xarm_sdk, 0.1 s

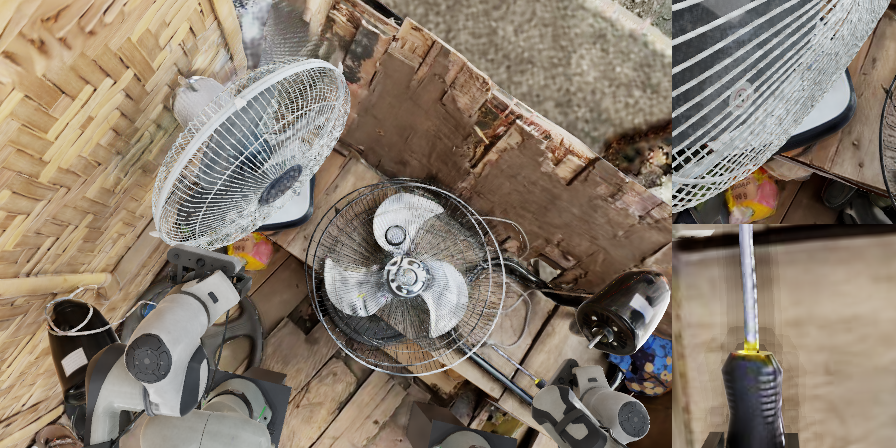R 213 -503 35, -3 2 -100, 89 -46 -3, 31. L 346 356 393, 45 -1 -89, -2 -100 0, 88. Camera 330 120 1469, 14 3 -99, 22 -98 0
right.set_servo_cartesian([213.4, -502.7, 35.0, -178.1, -0.4, 62.7])
right.set_gripper_position(300)
left.set_servo_cartesian([345.8, 356.4, 393.2, -179.9, -26.6, -1.4])
left.set_gripper_position(850)

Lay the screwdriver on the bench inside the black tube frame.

right.set_servo_cartesian([214.7, -507.0, 29.0, -177.9, 0.0, 64.1])
right.set_gripper_position(3)
